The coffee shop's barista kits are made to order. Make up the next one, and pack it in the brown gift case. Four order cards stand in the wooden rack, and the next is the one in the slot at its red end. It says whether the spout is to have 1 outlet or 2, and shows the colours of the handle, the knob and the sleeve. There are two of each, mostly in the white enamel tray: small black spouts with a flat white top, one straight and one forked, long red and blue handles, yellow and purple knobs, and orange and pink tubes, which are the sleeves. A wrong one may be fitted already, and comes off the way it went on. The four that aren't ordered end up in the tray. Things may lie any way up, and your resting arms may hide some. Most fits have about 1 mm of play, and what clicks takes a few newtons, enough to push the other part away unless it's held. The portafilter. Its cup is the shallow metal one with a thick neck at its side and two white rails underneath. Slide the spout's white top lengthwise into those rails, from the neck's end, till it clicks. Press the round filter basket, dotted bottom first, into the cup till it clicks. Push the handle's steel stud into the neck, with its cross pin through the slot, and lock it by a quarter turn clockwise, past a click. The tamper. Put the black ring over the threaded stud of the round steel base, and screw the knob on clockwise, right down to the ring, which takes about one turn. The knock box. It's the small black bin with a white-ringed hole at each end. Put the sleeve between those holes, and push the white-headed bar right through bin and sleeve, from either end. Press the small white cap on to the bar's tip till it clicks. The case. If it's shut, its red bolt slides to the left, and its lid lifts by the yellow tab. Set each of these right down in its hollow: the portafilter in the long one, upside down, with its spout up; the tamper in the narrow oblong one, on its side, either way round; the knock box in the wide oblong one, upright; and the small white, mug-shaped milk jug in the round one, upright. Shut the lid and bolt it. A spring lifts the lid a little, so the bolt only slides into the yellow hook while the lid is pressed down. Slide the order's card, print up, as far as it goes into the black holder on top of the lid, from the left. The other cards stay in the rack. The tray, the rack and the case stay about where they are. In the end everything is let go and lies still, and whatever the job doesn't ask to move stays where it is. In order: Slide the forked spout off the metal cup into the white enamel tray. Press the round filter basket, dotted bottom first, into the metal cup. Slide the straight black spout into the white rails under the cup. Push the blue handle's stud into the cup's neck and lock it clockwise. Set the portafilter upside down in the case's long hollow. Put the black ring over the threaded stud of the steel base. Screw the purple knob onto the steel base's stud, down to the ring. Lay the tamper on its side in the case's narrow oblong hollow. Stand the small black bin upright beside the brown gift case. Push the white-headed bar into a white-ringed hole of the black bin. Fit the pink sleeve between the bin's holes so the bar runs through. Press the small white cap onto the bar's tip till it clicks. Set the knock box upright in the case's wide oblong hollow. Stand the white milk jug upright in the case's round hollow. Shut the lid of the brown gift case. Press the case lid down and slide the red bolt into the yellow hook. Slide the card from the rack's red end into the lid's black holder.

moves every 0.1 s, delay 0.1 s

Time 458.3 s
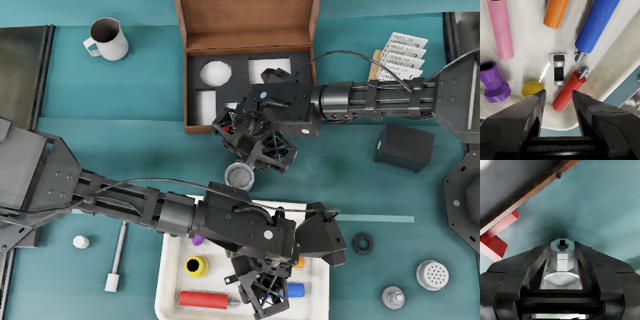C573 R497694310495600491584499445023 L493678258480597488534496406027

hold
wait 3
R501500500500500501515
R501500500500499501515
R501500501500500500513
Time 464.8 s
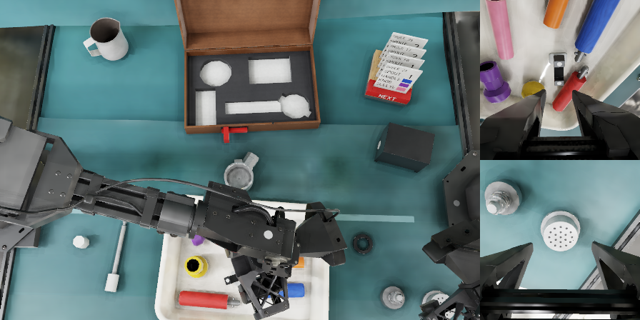C573 R578685245500600501592500540064 L493678258480597488534496406027

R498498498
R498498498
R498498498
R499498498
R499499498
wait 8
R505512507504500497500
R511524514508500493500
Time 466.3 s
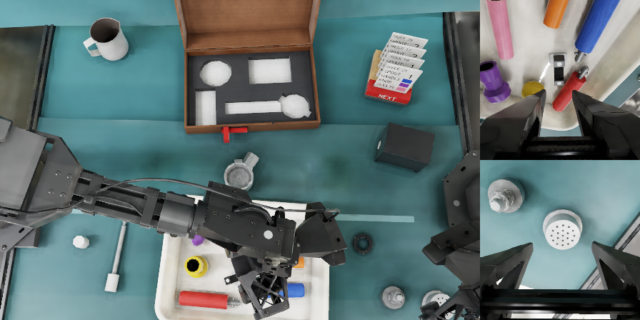C573 R578685244500600501591499541064 L493678258480597488534496406027

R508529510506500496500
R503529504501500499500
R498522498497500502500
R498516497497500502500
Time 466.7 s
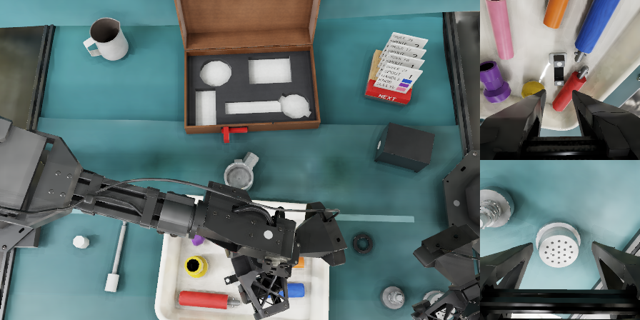C573 R578694244502600503591497541064 L493678258480597488534496406027

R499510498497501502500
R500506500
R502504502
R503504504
